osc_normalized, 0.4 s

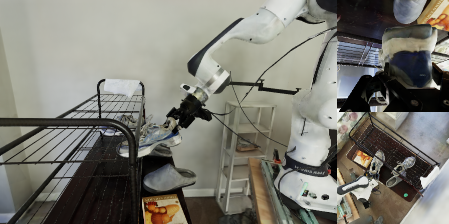R 504 73 253, 45 59 -68, -79 62 2, 72. Camera 288 682 510, 33 -90 -27, -93 -36 5

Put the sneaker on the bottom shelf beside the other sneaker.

[0.159, 0.195, -0.054, 0.053, -0.043, -0.060, 0.25]
